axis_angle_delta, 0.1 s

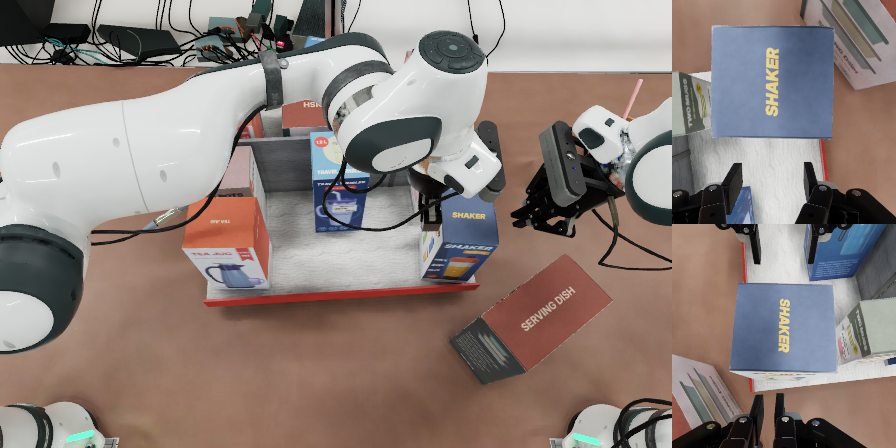R 356 -322 280, 1 39 -92, 100 -2 1, 14. L 374 -159 271, -1 -14 -99, -100 4 1, 55. Camera 23 10 926, 44 -1 -90, 0 -100 2

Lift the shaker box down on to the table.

right position: 1.3 0.7 -0.9; rotation: 0.40 0.24 -0.88 2.4; gripper: 1.4
left position: 0.0 -0.6 0.2; rotation: -0.19 -0.58 -0.79 0.7; gripper: 5.6
